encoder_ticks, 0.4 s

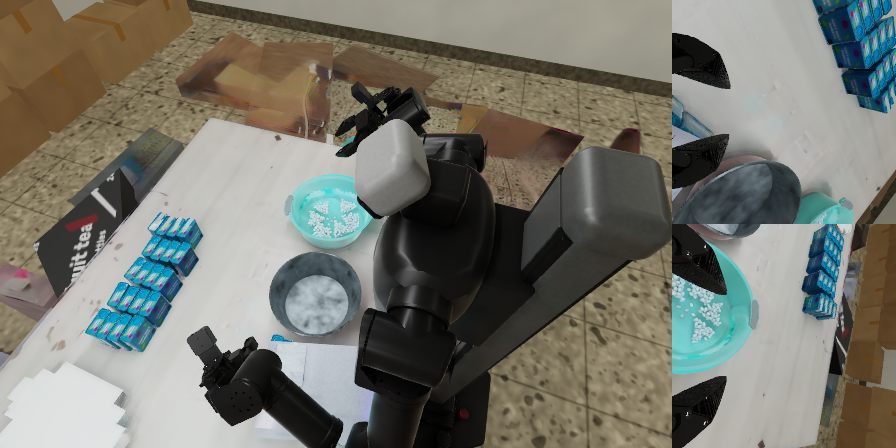R joints 11 -23 -43 -137 24 69 87, 363 -451 330, 70 26 -67, 34 -94 0, 92. L joints 1 27 0 -123 -17 73 -71, 403 221 172, 33 -55 -77, -65 -72 24, 55. Camera 51 429 1182, 19 -55 -81, -94 -33 0
2175,1781,1562,484,2319,2832,3042,92,2054,2351,2051,646,1852,2881,1240,55

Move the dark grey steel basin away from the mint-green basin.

2175,1781,1562,484,2319,2832,3042,92,1959,2345,1915,707,1851,2932,1229,54
